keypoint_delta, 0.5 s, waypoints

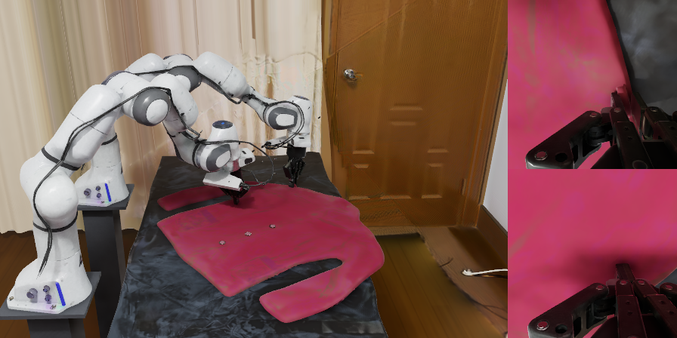R -65 929 1788, 12 96 24, -92 1 39, 0. L 153 929 1935, -9 99 -13, 60 15 79, 14. Camera 952, 0 41 91, 100 0 0

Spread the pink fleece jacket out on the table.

R499489493534501482461500515 L506496480490497481504501507
